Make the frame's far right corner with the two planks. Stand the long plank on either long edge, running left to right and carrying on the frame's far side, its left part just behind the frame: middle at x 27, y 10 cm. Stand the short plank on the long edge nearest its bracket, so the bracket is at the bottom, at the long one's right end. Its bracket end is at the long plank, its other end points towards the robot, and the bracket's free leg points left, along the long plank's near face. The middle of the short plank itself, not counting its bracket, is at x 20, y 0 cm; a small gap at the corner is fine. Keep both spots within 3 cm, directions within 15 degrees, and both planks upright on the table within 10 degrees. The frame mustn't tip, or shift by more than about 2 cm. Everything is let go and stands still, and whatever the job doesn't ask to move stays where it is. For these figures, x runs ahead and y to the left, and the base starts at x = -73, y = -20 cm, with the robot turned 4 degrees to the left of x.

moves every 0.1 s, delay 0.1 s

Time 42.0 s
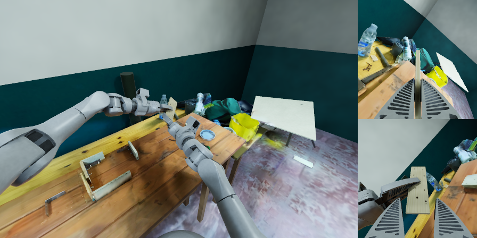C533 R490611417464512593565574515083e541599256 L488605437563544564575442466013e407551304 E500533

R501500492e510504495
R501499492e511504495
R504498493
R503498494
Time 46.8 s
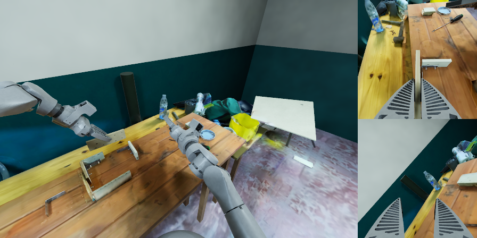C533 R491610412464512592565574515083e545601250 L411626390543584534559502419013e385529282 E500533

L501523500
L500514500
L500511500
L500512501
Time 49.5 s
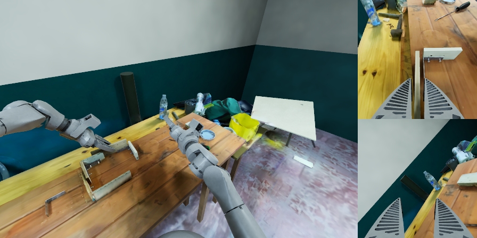C533 R491610412464512592565574515083e545601250 L411640390543584534559503420029e386534284 E500533

L496476498
L493470497
L493470497
L493470496
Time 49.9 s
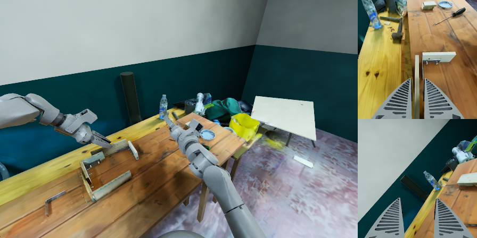C533 R491610412464512592565574515083e545601250 L410630389543583534559502419029e385531282 E500533

L493469497
L495481498
L497493500
hold
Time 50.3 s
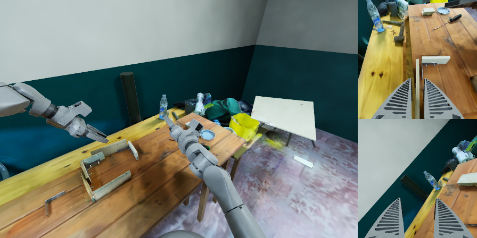C533 R491610412464512592565574515083e545601250 L408622388543583534559503419029e384527279 E500533

hold
hold
hold
hold
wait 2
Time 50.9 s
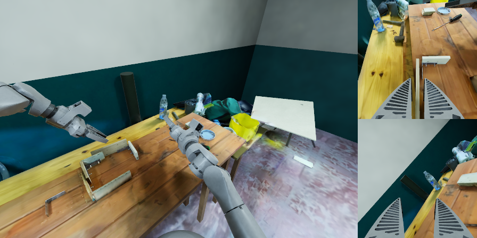C533 R491610412464512592565574515083e545601250 L408622388543583534559502420029e384527279 E500533

hold
hold
hold
hold
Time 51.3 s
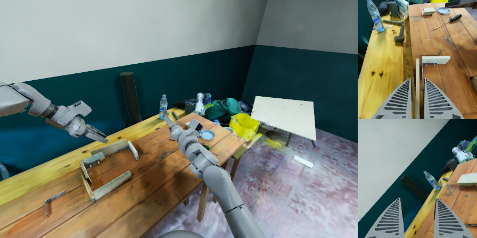C533 R491610412464512592565574515083e545601250 L408622388543583534559502420029e384527279 E500533

hold
hold
hold
hold
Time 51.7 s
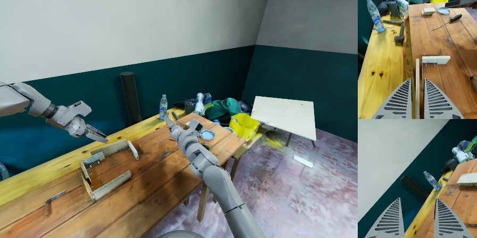C533 R491610412464512592565574515083e545601250 L408622388543583534559502420029e384527279 E500533

done
